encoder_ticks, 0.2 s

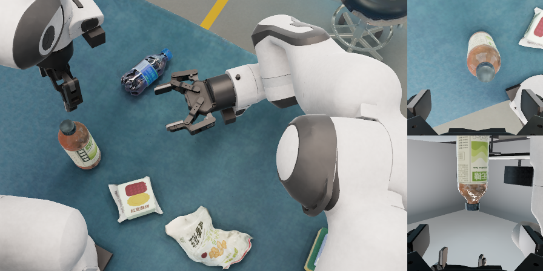R joints 11 48 16 -101 64 86 -11, 366 196 153, -71 70 1, -70 -71 0, 85. L joints 21 -45 -6 -157 3 104 -4, 258 343 291, -17 8 -98, -43 -90 0, 85. Camera 30 -77 1008, 35 18 -92, 46 -89 0
2174,2589,2225,899,2781,3029,1926,85,2283,1539,1978,262,2087,3234,2004,85

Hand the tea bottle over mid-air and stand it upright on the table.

2174,2589,2225,899,2781,3029,1926,85,2282,1541,1976,274,2085,3221,2002,85
